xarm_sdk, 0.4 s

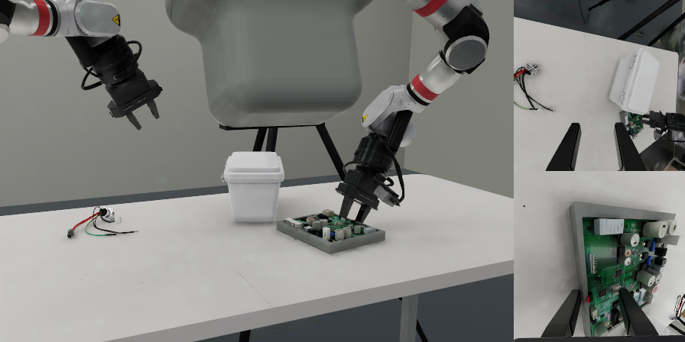R 146 -294 34, -8 47 -88, -15 86 48, 45. L 351 132 259, 39 -47 -80, -3 -87 49, 39. Camera -839 360 382, 90 -38 -20, -39 -92 0
right.set_servo_cartesian([146.4, -294.2, 34.4, 151.3, 0.1, -169.9])
right.set_gripper_position(445)
left.set_servo_cartesian([351.4, 132.5, 258.7, 148.3, -20.7, 10.0])
left.set_gripper_position(387)

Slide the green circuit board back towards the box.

right.set_servo_cartesian([144.7, -296.2, 46.6, 152.9, 0.0, -169.9])
right.set_gripper_position(435)
left.set_servo_cartesian([351.4, 132.7, 258.6, 148.3, -20.7, 10.1])
left.set_gripper_position(388)
